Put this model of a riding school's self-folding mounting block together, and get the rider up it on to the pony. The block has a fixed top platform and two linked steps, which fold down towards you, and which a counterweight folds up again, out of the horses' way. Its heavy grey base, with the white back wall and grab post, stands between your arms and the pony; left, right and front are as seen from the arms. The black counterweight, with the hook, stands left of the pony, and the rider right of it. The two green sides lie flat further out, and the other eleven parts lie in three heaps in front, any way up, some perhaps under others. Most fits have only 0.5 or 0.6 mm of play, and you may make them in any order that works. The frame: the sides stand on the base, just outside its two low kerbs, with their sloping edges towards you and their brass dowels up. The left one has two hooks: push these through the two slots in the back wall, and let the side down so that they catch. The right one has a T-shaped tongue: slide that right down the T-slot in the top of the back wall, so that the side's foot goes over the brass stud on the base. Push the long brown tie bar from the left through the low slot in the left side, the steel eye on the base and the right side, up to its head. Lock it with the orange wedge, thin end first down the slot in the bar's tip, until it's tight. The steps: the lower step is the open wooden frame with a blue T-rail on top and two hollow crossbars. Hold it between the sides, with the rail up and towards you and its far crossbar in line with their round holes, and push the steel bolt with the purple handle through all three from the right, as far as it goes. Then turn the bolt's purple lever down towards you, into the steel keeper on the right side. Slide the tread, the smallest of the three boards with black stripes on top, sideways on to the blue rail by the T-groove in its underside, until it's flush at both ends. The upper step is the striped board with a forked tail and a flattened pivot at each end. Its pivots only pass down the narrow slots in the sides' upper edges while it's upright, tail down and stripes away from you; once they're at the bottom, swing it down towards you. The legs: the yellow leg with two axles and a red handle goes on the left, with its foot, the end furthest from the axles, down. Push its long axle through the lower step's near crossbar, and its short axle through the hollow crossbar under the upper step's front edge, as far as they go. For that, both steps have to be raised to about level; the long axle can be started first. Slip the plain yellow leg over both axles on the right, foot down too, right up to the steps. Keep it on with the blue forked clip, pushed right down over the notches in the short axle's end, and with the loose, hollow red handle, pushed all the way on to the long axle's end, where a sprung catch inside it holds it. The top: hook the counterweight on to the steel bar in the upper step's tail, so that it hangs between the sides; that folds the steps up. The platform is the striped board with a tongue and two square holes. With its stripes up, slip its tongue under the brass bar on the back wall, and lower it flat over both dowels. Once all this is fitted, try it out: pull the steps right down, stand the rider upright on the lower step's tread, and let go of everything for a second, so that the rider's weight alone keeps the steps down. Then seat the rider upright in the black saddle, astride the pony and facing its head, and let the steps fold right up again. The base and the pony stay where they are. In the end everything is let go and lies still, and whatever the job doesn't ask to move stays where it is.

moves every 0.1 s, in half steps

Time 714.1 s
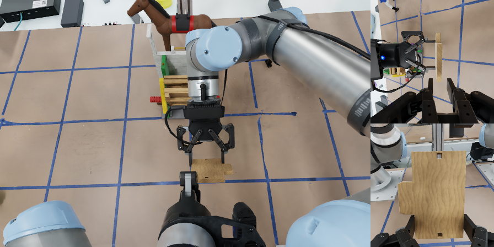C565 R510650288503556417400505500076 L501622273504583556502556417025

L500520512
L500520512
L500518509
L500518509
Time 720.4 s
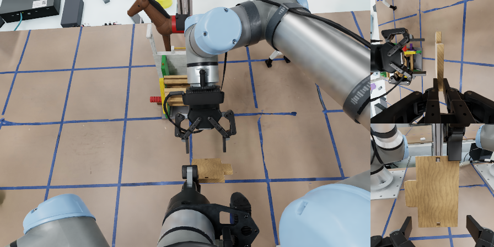C565 R509645295502557418400505500086 L502629277504583556501556417010

R499484523
R500490516
R500494509
R502498503
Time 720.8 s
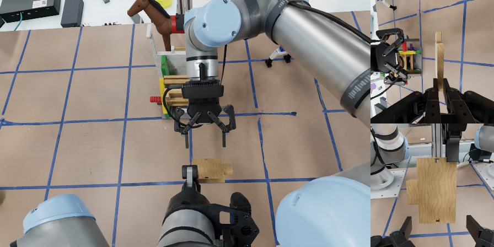C565 R509643297502557418400505500086 L502629277504583556501556417010

hold
hold
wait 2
R501502530512506498500
R497494600542518493500
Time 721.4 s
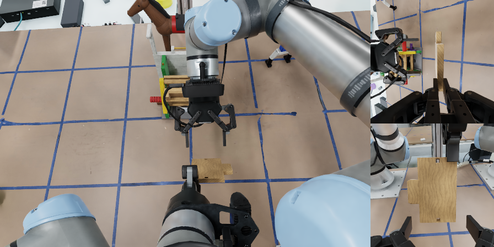C565 R509644298502557418400505501086 L502629277504583556501556417010

R496476672570532490500
R497460694579536490500
R498462660564530491500
R499468608543520494500
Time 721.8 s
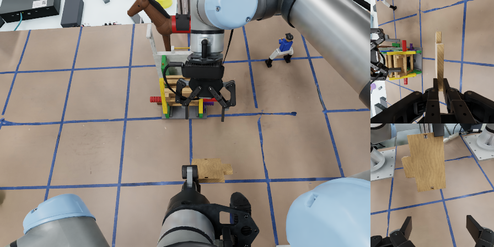C565 R509641318496577437401507515086 L502629277504583556501556417010

R499478560524512498500
R501486530513506499500
R499492514507504501500
R499494507
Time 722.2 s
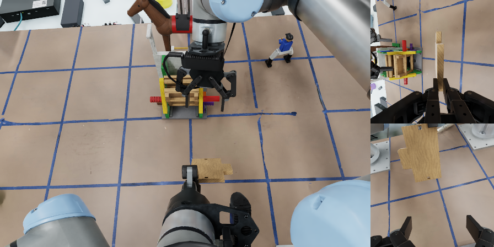C565 R509639323495582443402507519086 L502629277504583556501556417010

R499496503
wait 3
R498498505502502499500
R498504524511506499500
R495508551520512498500
